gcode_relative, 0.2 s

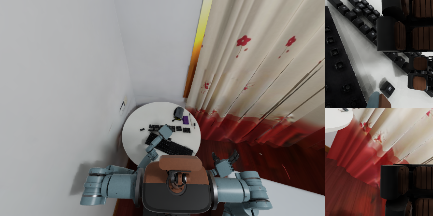R 276 -411 142, 78 1 -62, -4 100 -2, 144, tips -79 -43 124, -125 -204 92, -100 -217 86, -14 -82 62, 6 -92 53. L 506 17 34, 21 24 -95, 93 -35 12, 43, tips -73 76 106, -77 127 113, -55 141 112, -12 82 61, 8 92 54. Camera -103 67 1176, 64 1 -77, 3 -100 1

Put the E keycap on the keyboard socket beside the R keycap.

T1 G91 G1 X0.0 Y0.0 Z0.0 A0.0 B0.0 C0.0 S143.9
T2 G91 G1 X0.0 Y-0.8 Z1.4 A0.0 B0.0 C0.0 S45.4
